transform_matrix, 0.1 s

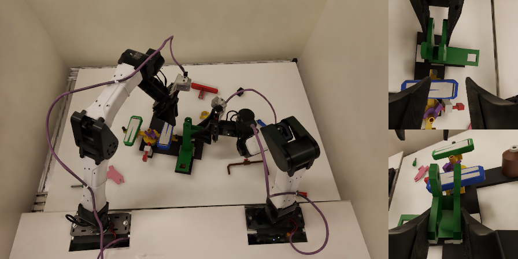R 299 -36 132, 20 98 -1, 94 -19 -30, 34. L 310 32 215, -32 -68 -66, -94 12 33, 49. Camera -169 -24 945, 51 -1 -86, -4 -100 -1
right matrix: 0.296 0.935 0.195 0.299 -0.052 -0.189 0.981 -0.036 0.954 -0.300 -0.007 0.132; gripper: 0.034
left matrix: 0.149 -0.936 -0.318 0.310 -0.721 0.118 -0.683 0.032 0.677 0.331 -0.657 0.215; gripper: 0.049

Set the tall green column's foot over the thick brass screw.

right matrix: 0.281 0.940 0.195 0.307 -0.043 -0.191 0.981 -0.036 0.959 -0.284 -0.013 0.125; gripper: 0.021
